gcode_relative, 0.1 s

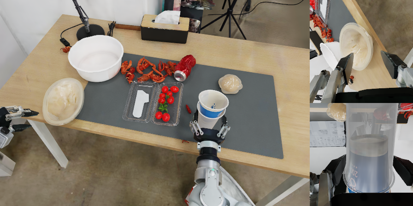R 604 -137 122, 100 4 5, -4 100 -1, 79. L 451 429 123, 61 -31 -73, -55 50 -67, 51. Camera 146 -35 749, 58 11 -81, 19 -98 0

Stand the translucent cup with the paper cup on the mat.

T1 G91 G1 X0.1 Y-0.1 Z-0.5 A0.0 B0.0 C0.0 S63.0
T2 G91 G1 X-1.4 Y6.0 Z-0.8 A-1.6 B0.1 C0.3 S50.3
